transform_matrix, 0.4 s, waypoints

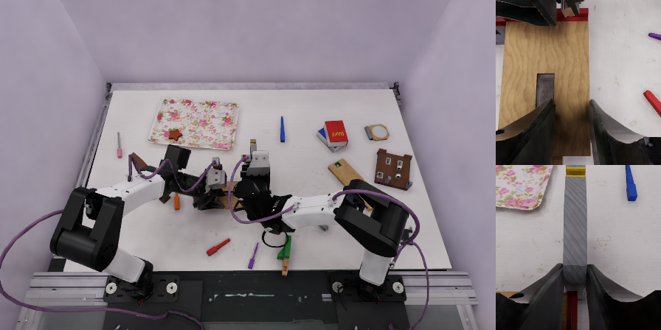R 316 -1 100, 97 3 -25, 3 -100 0, 18. L 238 94 70, 1 -87 -50, -100 -2 2, 34. Camera -189 24 952, 53 -1 -85, 0 -100 0
right matrix: 0.253 0.028 0.967 0.316 0.005 -1.000 0.028 -0.001 0.967 -0.003 -0.253 0.100; gripper: 0.018
left matrix: 0.025 -1.000 0.005 0.238 -0.498 -0.017 -0.867 0.094 0.867 0.019 -0.498 0.070; gripper: 0.034

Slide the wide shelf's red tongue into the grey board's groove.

right matrix: 0.254 0.035 0.967 0.314 0.004 -0.999 0.035 0.002 0.967 -0.005 -0.254 0.100; gripper: 0.015
left matrix: 0.019 -1.000 0.025 0.242 -0.503 -0.031 -0.864 0.096 0.864 0.004 -0.503 0.071; gripper: 0.000
